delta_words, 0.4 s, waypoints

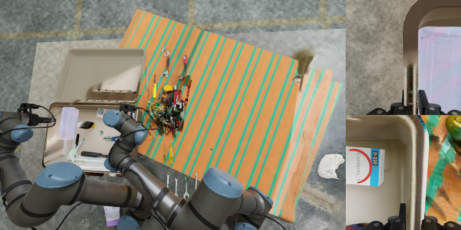R -307 881 63, 0 100 0, 100 0 -5, 16. L -873 878 93, 0 100 9, 100 0 -4, 16. Camera 981, -8 99 13, 100 8 0

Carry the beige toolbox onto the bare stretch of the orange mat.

R right 1 up 8 away 1 tipaway 0 close 16 L up 7 tipright 1 close 16
